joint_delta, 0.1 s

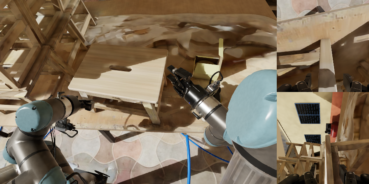R joints 89 -61 137 -257 -41 -90, 486 17 253, 68 73 0, 0 0 -100, 50. L joints 57 -141 155 -131 -64 -23, 345 377 171, 59 13 -80, 1 99 17, 65. Camera 77 -3 761, 50 21 -84, 22 -97 -11

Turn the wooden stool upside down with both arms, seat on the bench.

R508505489506494502501 L506513506478497506501
